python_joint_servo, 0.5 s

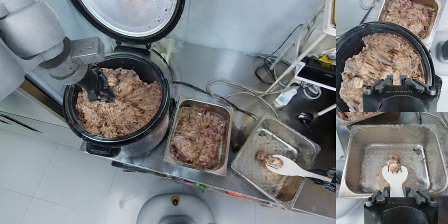R joints -151 35 105 109 27 -17 -68, 225 -497 135, 33 35 -88, 73 -68 0, 31. L joints 86 61 -45 -97 -74 19 64, 452 212 372, 10 -20 -98, -99 -7 -8, 16. Camera 180 52 876, 40 -1 -91, -4 -100 0
right.servo_j([-2.643, 0.608, 1.826, 1.904, 0.466, -0.303, -1.179])
right.gripper.move(0.031)
left.servo_j([1.507, 1.063, -0.782, -1.695, -1.300, 0.327, 1.114])
left.gripper.move(0.016)

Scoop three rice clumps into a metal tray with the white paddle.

right.servo_j([-2.653, 0.659, 1.968, 1.871, 0.494, -0.275, -1.331])
right.gripper.move(0.000)
